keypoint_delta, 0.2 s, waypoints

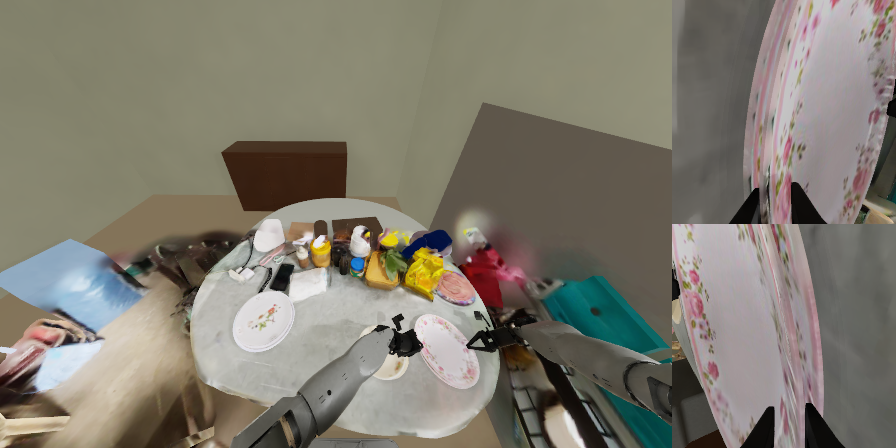R 531 848 259, -81 58 -8, 57 82 6, 14. L 331 848 259, 80 60 7, 60 -80 6, 14. Base. Camera 880, 0 64 77, 100 0 0

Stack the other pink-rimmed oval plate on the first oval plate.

R502499498504504500499496500 L499500501496506500501498501 B500500500
